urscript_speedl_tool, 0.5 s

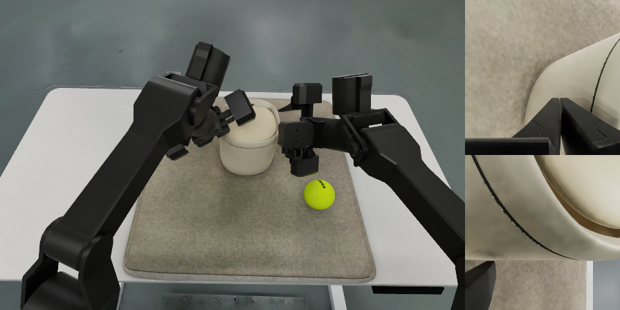R 126 457 379, -50 61 61, -5 -73 69, 70. L -30 447 357, 15 85 51, 88 -35 32, 0. Camera 576, 2 83 55, 100 -2 0

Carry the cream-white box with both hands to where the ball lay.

speedl(in_tool([0.012, 0.012, -0.011, 0.00, -0.01, 0.00]), a=5) # right
rq_move(48) # right
speedl(in_tool([0.010, 0.004, -0.022, 0.01, 0.01, 0.00]), a=5) # left
rq_move(255) # left
